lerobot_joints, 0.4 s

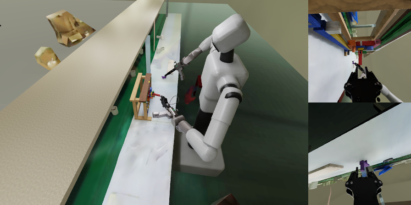R joints 73 101 -116 -112 -73 2 20, 361 -483 43, 67 -12 -73, 39 90 21, 29. L joints -25 46 78 -104 -126 -8 -23, 366 -40 110, 55 -84 2, -3 0 100, 27. Camera 303 798 906, 10 -70 -71, -99 -15 0
{"right_j1.pos": 72.6, "right_j2.pos": 101.2, "right_j3.pos": -116.1, "right_j4.pos": -111.8, "right_j5.pos": -72.7, "right_j6.pos": 1.8, "right_j7.pos": 20.0, "right_grip.pos": 41, "left_j1.pos": -24.8, "left_j2.pos": 45.9, "left_j3.pos": 78.2, "left_j4.pos": -104.1, "left_j5.pos": -126.4, "left_j6.pos": -7.6, "left_j7.pos": -22.8, "left_grip.pos": 38}

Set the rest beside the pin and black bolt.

{"right_j1.pos": 72.6, "right_j2.pos": 99.4, "right_j3.pos": -116.6, "right_j4.pos": -110.3, "right_j5.pos": -72.1, "right_j6.pos": 2.4, "right_j7.pos": 19.9, "right_grip.pos": 37, "left_j1.pos": -24.8, "left_j2.pos": 45.9, "left_j3.pos": 78.2, "left_j4.pos": -104.1, "left_j5.pos": -126.4, "left_j6.pos": -7.6, "left_j7.pos": -22.8, "left_grip.pos": 38}
